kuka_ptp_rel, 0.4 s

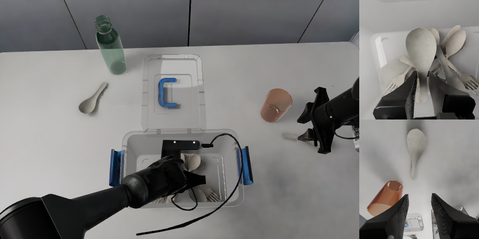R joints -13 101 -66 16 62 79, 320 -324 110, 4 24 -97, -99 17 0, 41. L joints -58 108 -62 9 43 -62, 214 23 46, 16 -1 -99, -1 -100 1, 18. Camera 45 10 834, 40 -2 -92, -5 -100 0

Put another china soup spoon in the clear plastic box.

R: PTP_REL {A1 -3.02, A2 1.35, A3 0.05, A4 1.62, A5 -1.03, A6 -0.61}
R: GRIP(42.0)
L: PTP_REL {A1 -0.11, A2 0.07, A3 0.09, A4 0.04, A5 -0.11, A6 -0.15}
L: GRIP(0.0)
